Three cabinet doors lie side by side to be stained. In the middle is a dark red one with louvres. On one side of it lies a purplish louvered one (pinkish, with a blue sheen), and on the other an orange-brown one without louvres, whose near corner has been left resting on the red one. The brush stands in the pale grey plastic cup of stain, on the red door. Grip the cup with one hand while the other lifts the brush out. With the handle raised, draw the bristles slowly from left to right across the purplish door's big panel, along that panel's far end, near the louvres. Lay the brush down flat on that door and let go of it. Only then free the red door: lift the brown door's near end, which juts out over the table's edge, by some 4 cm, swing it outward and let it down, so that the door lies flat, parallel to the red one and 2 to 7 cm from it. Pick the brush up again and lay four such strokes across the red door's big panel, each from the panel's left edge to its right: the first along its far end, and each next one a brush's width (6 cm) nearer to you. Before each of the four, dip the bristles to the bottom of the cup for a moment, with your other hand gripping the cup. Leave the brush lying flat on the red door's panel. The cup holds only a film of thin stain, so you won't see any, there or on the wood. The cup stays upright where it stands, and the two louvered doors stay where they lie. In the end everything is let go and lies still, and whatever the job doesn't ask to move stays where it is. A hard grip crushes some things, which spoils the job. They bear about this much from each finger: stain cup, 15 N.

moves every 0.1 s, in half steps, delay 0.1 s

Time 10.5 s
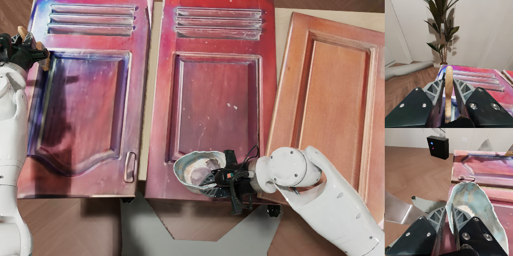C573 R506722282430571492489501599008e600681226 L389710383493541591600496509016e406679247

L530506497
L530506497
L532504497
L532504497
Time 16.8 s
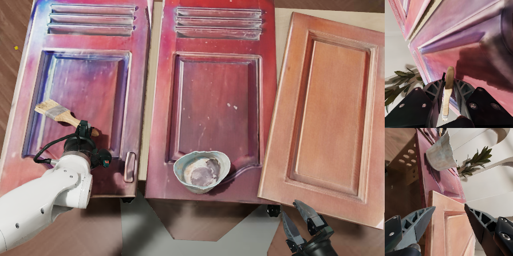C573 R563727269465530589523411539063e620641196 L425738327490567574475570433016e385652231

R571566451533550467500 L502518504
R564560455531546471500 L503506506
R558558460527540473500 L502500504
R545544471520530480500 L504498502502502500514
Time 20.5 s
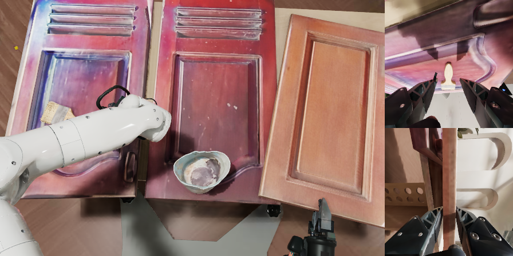C573 R587738277516508598502400508020e607671180 L435732326443580517472500404046e415643275

R557482492500486500490
R571490491502486496490
R574490493502486496490
R574490494502484498490
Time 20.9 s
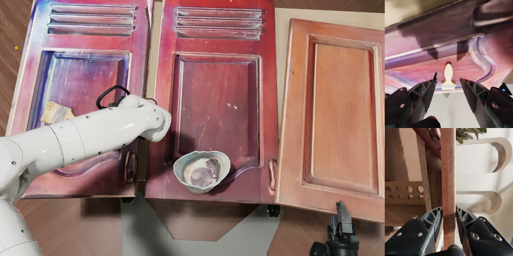C573 R599736274507511599503401510021e613661183 L435732326443580517472500404046e415643275

R574490496504484498490
R562500498506488495490
R550508501506490495490
R526526503510496499490
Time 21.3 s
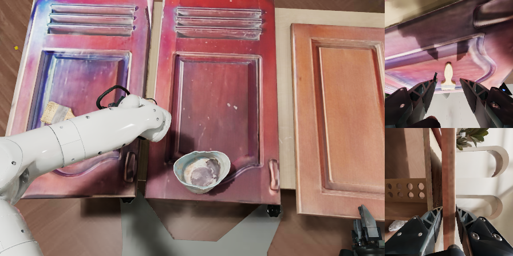C573 R612738272497510599501401510021e615659185 L435732326443580517472500404046e415643275

R511540505514500499490e458580480
R500542504514502499490
R503534506512502499490
R503518508510502501490
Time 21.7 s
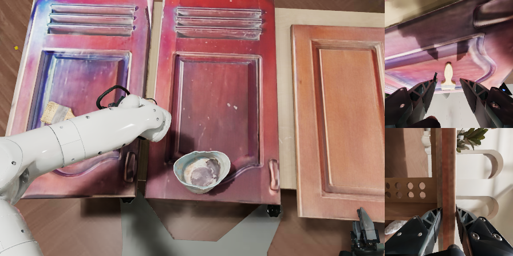C573 R614747272496504600500400504021e608670183 L435732326443580517472500404046e415643275

R503508508506500499490
R503502508
R503500506
hold
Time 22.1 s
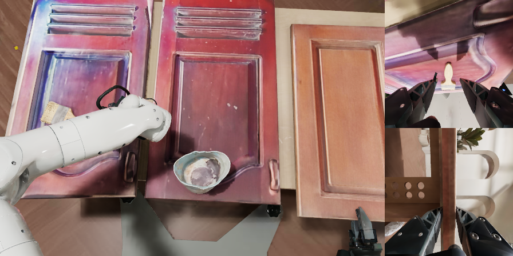C573 R615749272496501600500400501020e605676184 L435732326443580517472500404046e415644275

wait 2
R500500502500500500527 L485522508
R500500502500500500527 L467542513500502500500
R500500502502500500521 L461548514502502502495
R498500502 L465542514502502500495e502510500
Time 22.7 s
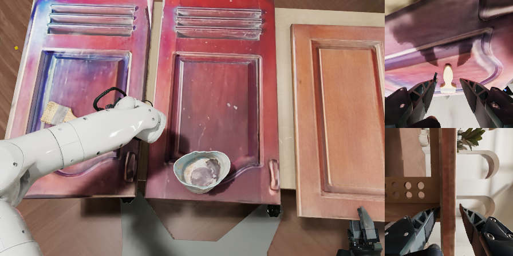C573 R615749273496501600499400501043e605676184 L431738327442580518471500404046e415646274

R498498464 L477530512e504500504
R501498428 L481516512
R488482419489494515500 L493510511
R471460431481486528500e543406469 L495508507
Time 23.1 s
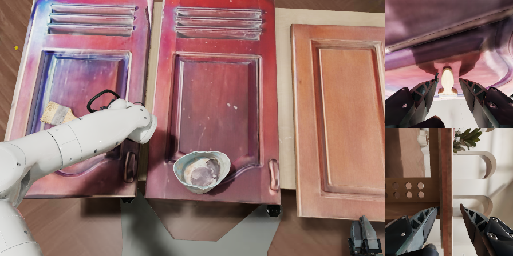C573 R614747265495500600502400500045e607672182 L426744328443580518470500405043e415647274

R446428465472474543500e567364509 L499504506
R433412491465470554500 L501502506
R413416515463466552482 L503500506502500500460e509490507
R400430524460464546482 L503498506502500500460e509488509
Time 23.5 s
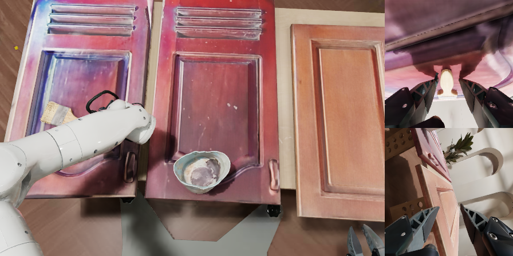C573 R604732260477514596533408521042e618647189 L426745328443580517471500404035e415648274

R387446540459466536490 L499496510502502502472
R380458550460468526500 L501496508502502502474
R375458559462468524500 L503498506502500500474
R376458565462468524500e454416597 L502500502500500500474
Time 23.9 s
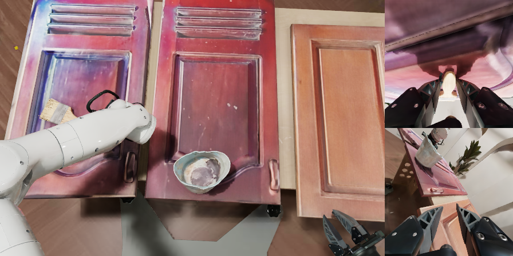C573 R581722269452532582547431555028e618624221 L426745329442580518470500405027e416647275

R374458563464468522500e441422590
R374454561466468520500
R368464544465464508500
R362474528463460496500e373422595 Le505488506
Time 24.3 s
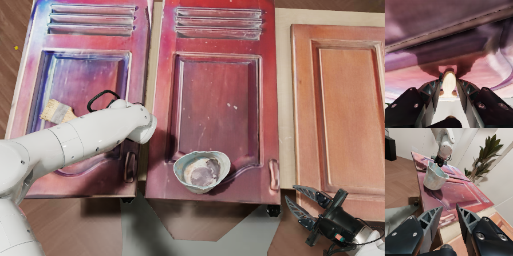C573 R556715281431543558542458580028e604608241 L426745329442580518470500405027e416647275

R356482507460456486500e351420575 Le507488505
R356478505462454482500 L498498502
R363482498464454480500
R369488497468454479500e402462506
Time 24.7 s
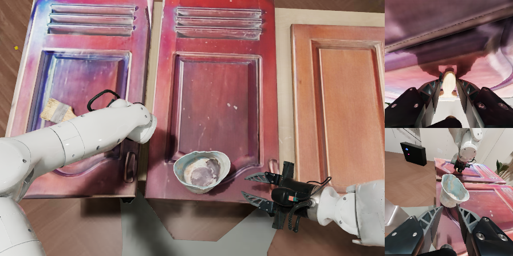C573 R528712282424562522515484598028e575594257 L426745329442580518470500405027e417645276

R397488498476464484500e477482492
R425478512487478493500
R465490510496490496500
R489496509
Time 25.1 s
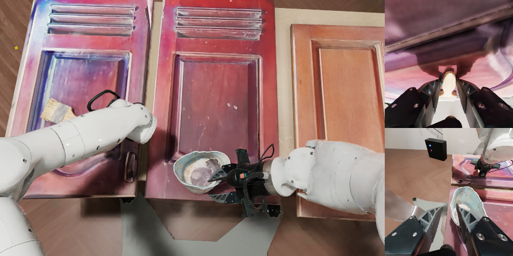C573 R510710281430571494492501600028e563590258 L426745329442580518470500405027e417645276

R501500506
R501500506
R501500506
R501500506
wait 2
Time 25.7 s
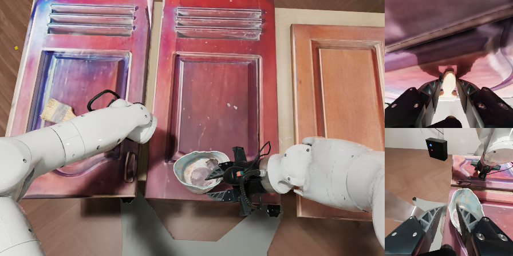C573 R509710282430571494492500600028e562590259 L426745329442580518470500405027e416645275

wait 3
R490522501 L500462500501498492490
R482542502 L502426500500494484490
R481550494 L529398487501486468490
R485548493e505544528 L557388472499484454490
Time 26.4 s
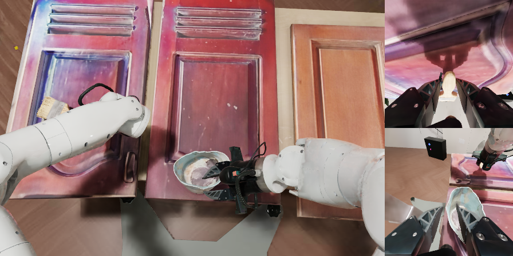C573 R507715283430571495492500600028e561594261 L427735329449584517474503404027e411640272

R487536495e510534519 L577384466500482444490
R490524499 L583384463502478439490
R496512498 L585386461502478439490
R500504496 L585386463502480441490
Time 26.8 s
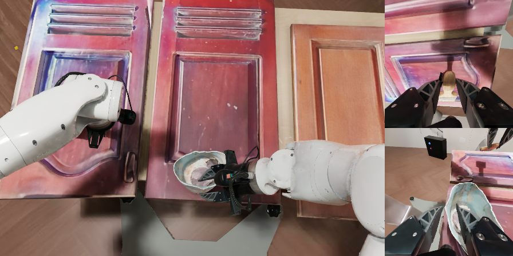C573 R506722283430571494492500600028e561600265 L443713321485598511492510401027e398633260

R500500498500500500479 L585386463504480441490
R498500498500500500479 L583384465504478441490
R498500498498500500490 L587398461502478441490
L592412456504480441490
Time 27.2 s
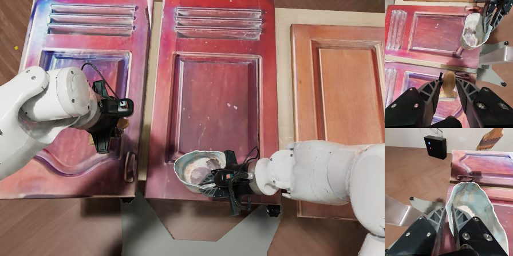C573 R505722283430571494492500600008e561600265 L461689313527595512513509401027e389633248

L601436447502480443490
L609454443502480443490
L610472439501482448490
L606480439501484452490
